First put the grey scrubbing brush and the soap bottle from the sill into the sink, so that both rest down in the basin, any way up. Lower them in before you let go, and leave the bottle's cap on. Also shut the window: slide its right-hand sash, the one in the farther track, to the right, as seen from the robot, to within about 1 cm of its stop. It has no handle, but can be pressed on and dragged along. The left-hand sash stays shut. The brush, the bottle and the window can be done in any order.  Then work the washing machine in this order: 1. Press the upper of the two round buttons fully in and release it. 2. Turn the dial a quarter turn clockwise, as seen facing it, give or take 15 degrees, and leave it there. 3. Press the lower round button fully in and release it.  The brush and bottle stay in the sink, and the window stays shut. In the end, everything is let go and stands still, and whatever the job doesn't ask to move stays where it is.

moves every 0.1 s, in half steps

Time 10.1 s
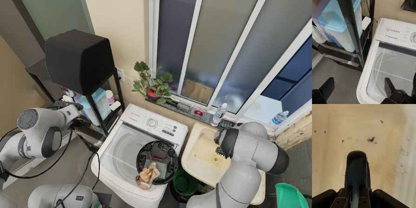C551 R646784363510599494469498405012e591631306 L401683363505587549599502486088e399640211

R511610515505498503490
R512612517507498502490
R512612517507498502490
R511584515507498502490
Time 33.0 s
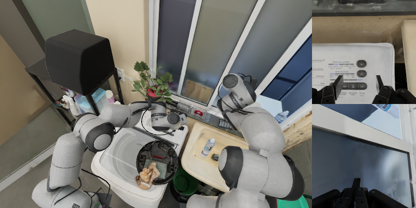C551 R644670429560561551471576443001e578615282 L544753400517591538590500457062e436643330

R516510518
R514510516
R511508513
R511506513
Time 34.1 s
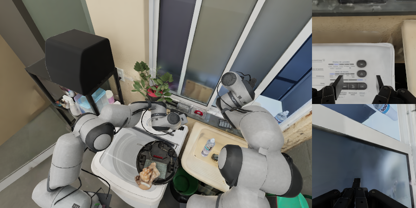C551 R644671430562562548470575441000e578616284 L544753400517591538590500457062e436643330

R523482564
R525476576504496501500
R528474584508494499500
R528470590510492499500
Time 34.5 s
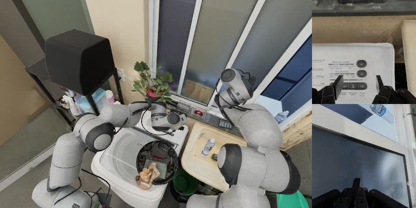C551 R644671430562565544467572439000e578616285 L544753400517591538590500457062e436643330

R534470590512490498500
R538470589514488498500
R547470586516488497500
R554470581518488496500
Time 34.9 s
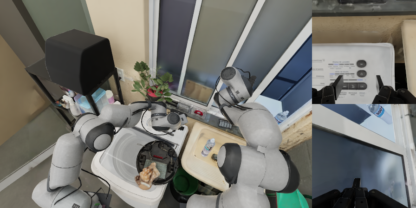C551 R644671430562566542466571438000e579617286 L544753400517591538590500457062e436643330

R565470575518488496500
R576470572517488494500
R587470566517488494500
R598470562517488494500
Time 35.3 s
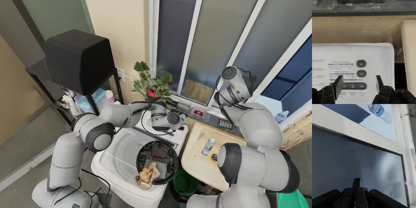C551 R644671430561567542466570438000e579617286 L544753400518591538590500457062e436643330

R609468557519490494500
R617468554518490492500
R623468552520490491500
R623470552520488491500
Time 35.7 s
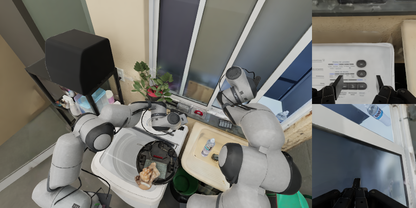C551 R649671427561568541464569437000e580616285 L544753400518591538590500457062e436643330

R620470551520488491500
R616470552522488491500
R610470554522486491500
R607470555522486491500
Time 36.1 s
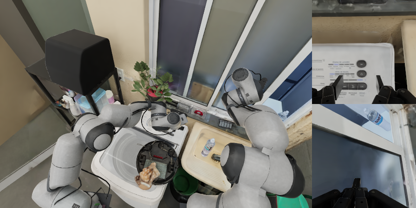C551 R657671424561568540464569437000e581616284 L544753400518591538590500457062e436643330

R602472555523486492500
R602472555523486492500
R600472555523486492500
R600472553522486491500
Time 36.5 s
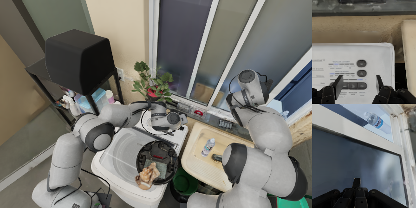C551 R663671421561568540464569437000e582616283 L544753399517591538590500457062e436643330

R600472553522486491500
R598472554522486491500
R596472555522486491500
R594472555522486491500
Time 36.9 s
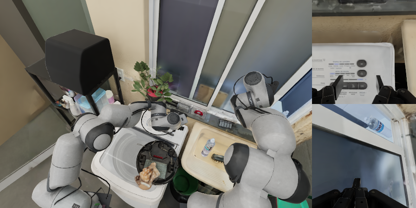C551 R669671418561568540464569437000e583616283 L543753399517591538590500457062e435643330

R594472555522486491500
R593472558523486492500
R593472558523486492500
R593472558520486491500
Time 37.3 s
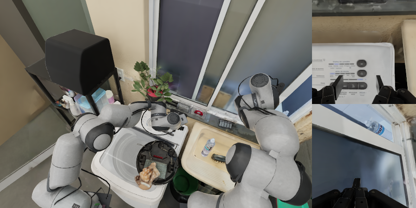C551 R675671415560568541464569437000e584616282 L543753399517591538590500457062e435643330

R595472559522488491500
R596472561522488491500
R596470561522488491500
R597470563522488489500
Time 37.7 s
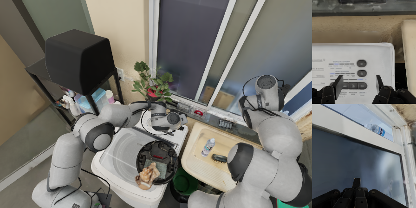C551 R680671412560569541464569437000e585616282 L543753399517591538590500457062e435643330

R597470563522488489500
R597470565522490489500
R598468567522490489500
R598468569522490489500
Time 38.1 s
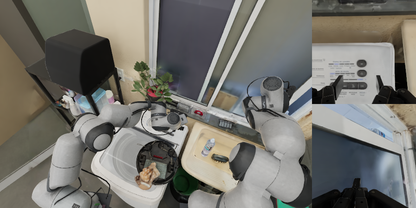C551 R686671410560569541464569437000e587617282 L543753399517591538590500457062e435643330

R597468571522488489500
R597468571522488489500
R597468571523488488500
R596466574523490488500
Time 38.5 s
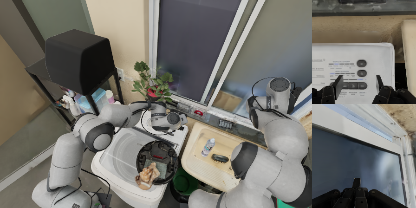C551 R691671407559570540464568436000e588617282 L543753399517591538590500457062e435643330

R594466574525490487500
R589466578525488487500
R582466583525488487500
R575466587525488486500
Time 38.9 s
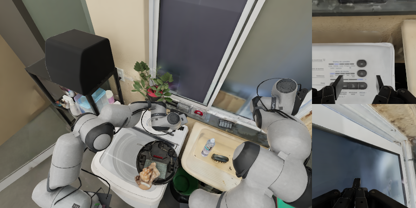C551 R697670404559570540463567436000e590618282 L543753399517591538590500457062e435643330

R572466590525488486500
R568466591525488487500
R563466595527488487500
R561464596527488487500
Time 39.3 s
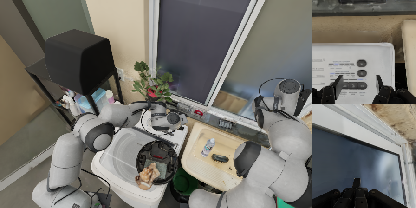C551 R700670403559570539463567436000e591618282 L543753399517591538590500457062e435643330

R563464595527488487500
R560464598527488487500
R558464599527488487500
R558464599527488485500
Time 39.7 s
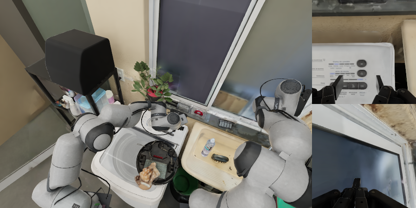C551 R700670403559571539463567436000e591618282 L543753399517591538590500457062e435643330

R558464599527488485500
R500500500500500500500
hold
R499500498
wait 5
R485498473 L503514508498500501482
R474496447 L508528516496500501482
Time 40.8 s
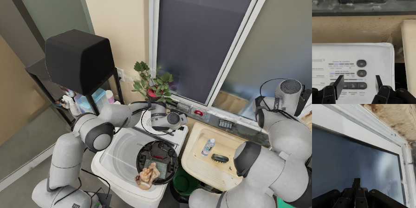C551 R700671402559571539463567435000e591618282 L543753399518591538590500457054e436643330

R460488423500500500519 L512542523496500501469
R447476404502500499519 L517552532496500501480
R450476418502498499516 L519544532496500501485
R447474423502498499524 L524546534496500501475
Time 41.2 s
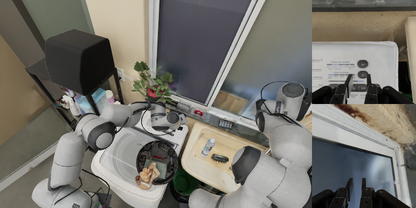C551 R697668393559571538462566435021e585615276 L543758401517592535590499457028e436647332

R449474428503498501518 L527548537497500503484
R450474430503498501533 L529550537497500503473
R452472430500498500523 L529550537497500505484
R460482444500498500514 L525540530499500504488
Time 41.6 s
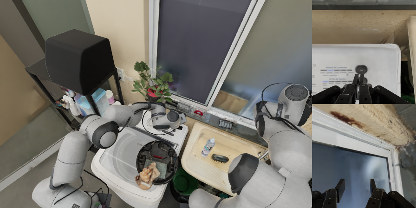C551 R692664387559570539463567436050e580612269 L545762404518593533590498457005e438652335

R462484447500498500523 L518530523500500506495
R462488449499498503518 L514520516502500506500
R465488451499498503515 L511512515502498506500
R469490458498500501506 L509510514503498508500
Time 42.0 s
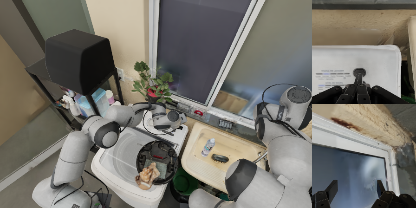C551 R689660381559570540463567436073e576611264 L546764406518593532590497457000e439655336

R470492461498500501516 L506510513503498508500
R472494465498500501516 L508510510502500506500
R474496466498498501513 L507508508
R474494466 L502506506
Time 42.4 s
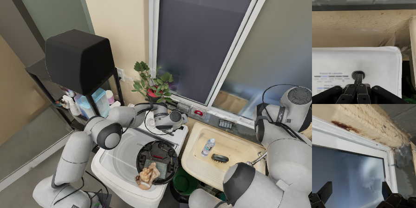C551 R687659379559570540463567436089e573611262 L548766406516593533590500457000e441656336

R474494466 L497502505
R474494466 L497500503
R475496470 L496498501
R477500476 L497498499
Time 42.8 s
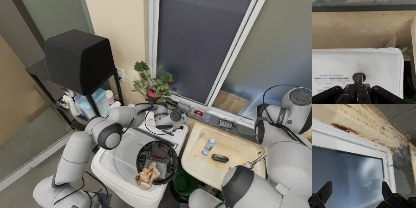C551 R686657377559570540463567436089e572610260 L548766407516593533590500457000e442657336

R481502481 L497498497
R482504483 L497498497
R484504484 L497498497
R484504484 L497498497
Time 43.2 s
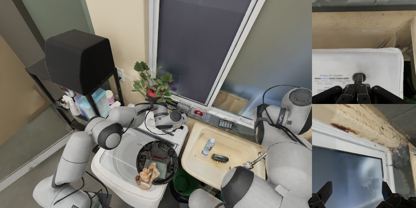C551 R686658376559570540463567436089e571610259 L548766407516593533590500457000e442657336

R487502485 L497498497
R490500489 L497498497
R494500494 L497498497
L497498497
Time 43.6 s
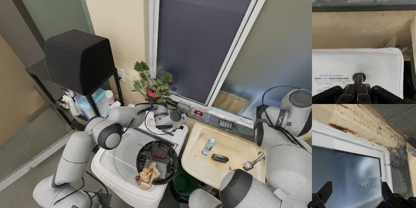C551 R684658374559571539463567435089e569610258 L548766407516593533590500457000e442657336

L497498497
R503502503 L497498497
R503500503 L497498497
R503500503 L497498497
R503500503 L497498497
R503500503 L499498496
R503500503
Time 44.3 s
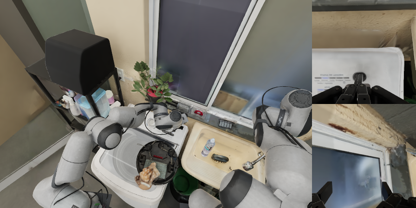C551 R684658374559571539463567435089e569610257 L547766407516593533590500457000e441657336

R503500503
R503500503
R503500503
R503500503
R503500503
R503500503
R503498503
R503498503
R503496503
R501496504
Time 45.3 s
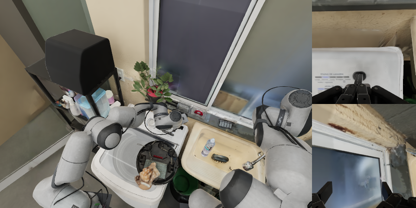C551 R684658374559571539463567435089e569610257 L547766407516593533590500457000e441656336

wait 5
L501506504
L503510508
L504512507
L505518509
L508522512
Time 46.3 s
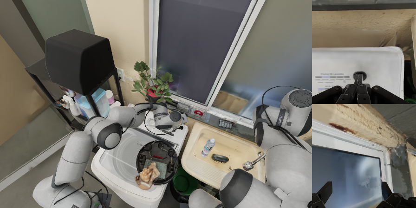C551 R684658374559571540463567435089e570610258 L547766407515593533590500457000e441657336

L509522514
L510524518
L513524521
L514522523
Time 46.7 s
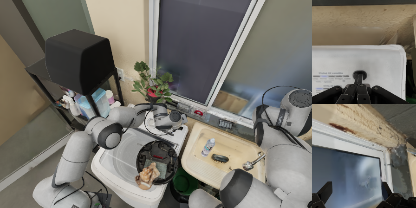C551 R684658374559571540463567435089e570610258 L547768407515593532590500457000e441657337

L514524525
L517526526
L517528526
L500500500500500500500
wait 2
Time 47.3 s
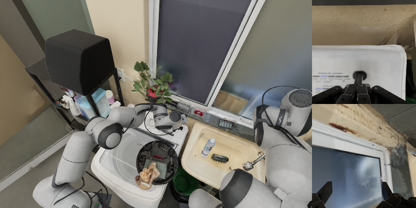C551 R684658374559571540463567435089e570610258 L547768407515594532591500458000e441657337

hold
L490464482
L477426463
L452414463501490496514
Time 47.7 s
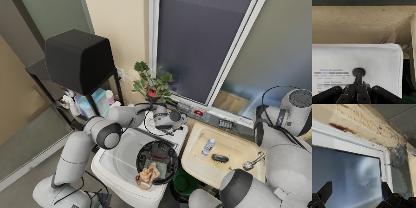C551 R684658374559571540463567435089e570610258 L546764404516594531591499458001e440654335

L427412469500480494512
L418432481499476492511
L405464493496468489515
L401488501495462485513
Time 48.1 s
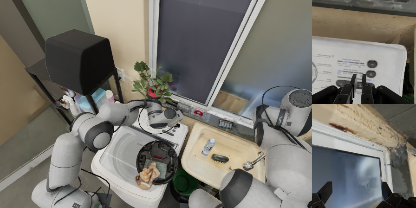C551 R684658374559571540463567435089e570610258 L536755403516593532595495469018e433643331

L421502503496468487514
L420506507495466485518
L420506512497462484514
L434500511498466486514
